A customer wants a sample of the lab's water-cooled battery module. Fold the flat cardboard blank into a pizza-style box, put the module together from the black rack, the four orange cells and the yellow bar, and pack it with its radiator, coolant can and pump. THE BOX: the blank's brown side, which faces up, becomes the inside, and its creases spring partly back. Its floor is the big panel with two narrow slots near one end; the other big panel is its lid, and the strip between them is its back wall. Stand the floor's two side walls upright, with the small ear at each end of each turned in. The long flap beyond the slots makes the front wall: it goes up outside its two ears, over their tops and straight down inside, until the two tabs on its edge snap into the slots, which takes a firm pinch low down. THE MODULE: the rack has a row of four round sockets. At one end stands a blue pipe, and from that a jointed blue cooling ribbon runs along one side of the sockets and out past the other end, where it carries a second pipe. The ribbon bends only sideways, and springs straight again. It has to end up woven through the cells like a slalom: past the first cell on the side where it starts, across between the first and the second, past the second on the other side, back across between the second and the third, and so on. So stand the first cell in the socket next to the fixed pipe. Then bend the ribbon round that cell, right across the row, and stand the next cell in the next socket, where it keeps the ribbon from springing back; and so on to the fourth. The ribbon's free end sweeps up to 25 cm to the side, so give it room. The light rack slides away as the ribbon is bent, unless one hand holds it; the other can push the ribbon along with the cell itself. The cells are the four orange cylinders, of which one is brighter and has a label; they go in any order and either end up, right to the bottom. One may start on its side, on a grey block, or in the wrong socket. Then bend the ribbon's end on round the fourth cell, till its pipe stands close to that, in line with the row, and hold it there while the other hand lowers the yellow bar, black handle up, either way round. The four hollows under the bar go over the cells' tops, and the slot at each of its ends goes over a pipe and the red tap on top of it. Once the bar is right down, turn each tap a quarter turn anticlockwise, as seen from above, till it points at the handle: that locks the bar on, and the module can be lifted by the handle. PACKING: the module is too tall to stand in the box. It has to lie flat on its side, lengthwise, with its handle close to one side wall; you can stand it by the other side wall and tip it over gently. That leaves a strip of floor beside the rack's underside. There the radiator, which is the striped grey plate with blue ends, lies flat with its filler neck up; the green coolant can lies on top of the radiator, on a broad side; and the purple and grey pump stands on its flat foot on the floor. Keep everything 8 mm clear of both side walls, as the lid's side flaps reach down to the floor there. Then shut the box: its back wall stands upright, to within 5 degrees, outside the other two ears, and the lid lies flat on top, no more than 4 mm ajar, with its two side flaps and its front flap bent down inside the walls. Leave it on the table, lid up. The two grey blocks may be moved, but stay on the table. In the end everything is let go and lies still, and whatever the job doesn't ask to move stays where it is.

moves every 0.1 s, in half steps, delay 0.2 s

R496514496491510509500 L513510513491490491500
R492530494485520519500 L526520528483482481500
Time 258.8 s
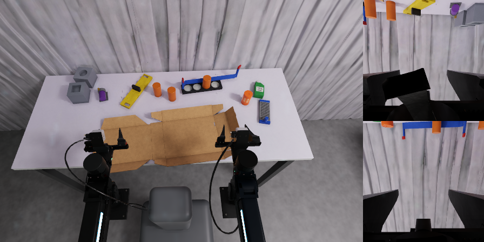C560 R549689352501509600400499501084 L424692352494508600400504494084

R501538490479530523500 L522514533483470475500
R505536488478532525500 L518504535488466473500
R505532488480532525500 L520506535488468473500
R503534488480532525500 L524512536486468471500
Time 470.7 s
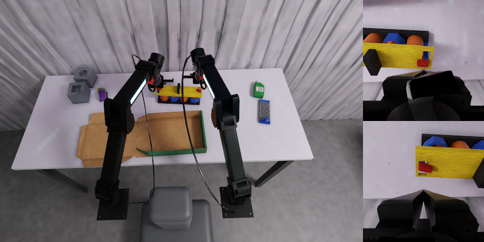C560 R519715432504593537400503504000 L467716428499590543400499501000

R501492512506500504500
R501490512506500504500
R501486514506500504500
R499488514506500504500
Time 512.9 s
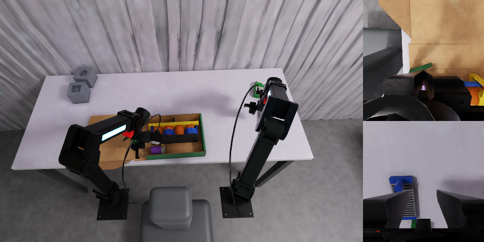C560 R593729389506599510403503524044 L447732346498600501494499600000

R580508505508506500500 L504488592509502491500
R556502503506504498500 L508490563508502493500
R528500508 L506492562508502493500
R511498511 L503492580506502492500
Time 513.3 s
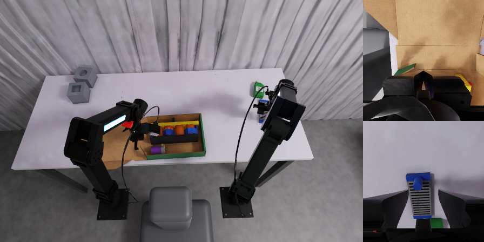C560 R604731389506599512404502527050 L445730356498600500493500600000

R516500507 L500492596508502493500
R514498505 L504494564508502493500
R508498504 L504494562506502492500
R504496506 L501492580506502492500
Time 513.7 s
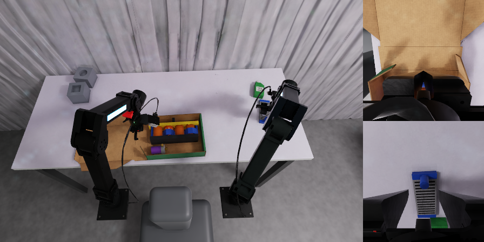C560 R606731390506599513403503526050 L444730367498600500493500600000

R504498504 L498492596508502493500
R504498504 L504492562508502493500
R504498504 L504494560506502494500
R504498504 L501496578506502494500
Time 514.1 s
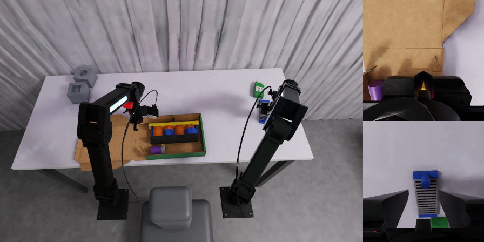C560 R607731390506599513403503526050 L442730378499600500493500600000

R504498504 L499498590508502494500
R504498504 L498522562506502494500
R504498504 L502548536506502494500
R504498504 L509552511506502494500
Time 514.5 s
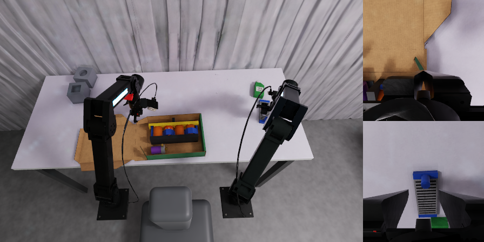C560 R607731390506599513403503526050 L441732390498600500494500600000

R502498504 L514544499510500493500
L525518485512500493500
L535498478512500493500
L549490487512500493500
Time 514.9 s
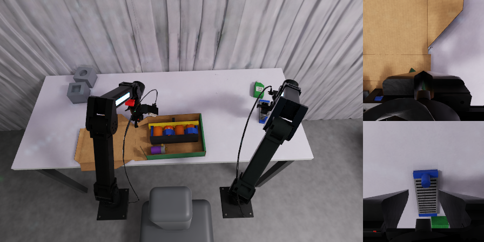C560 R607731390506599514403502526050 L440742386498600497494502600000

L556492495511500491500
L533476512511498491500
L509458523509498491500
L488440533509498491514
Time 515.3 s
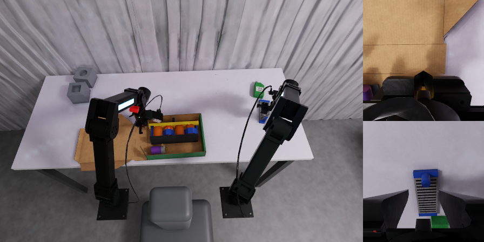C560 R607731390506599514403502526050 L447741379498600499495501600000

L480430535508500493507
L484436531508502493500
L470454536506502492508
L453466543506502492511
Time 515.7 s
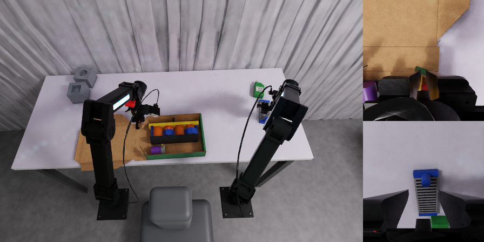C560 R607731390506599514403502526050 L443732381498600500494500600007

L443472549506502492507
L470482534506502494500
L470482534506504494513
L459476544506504494512
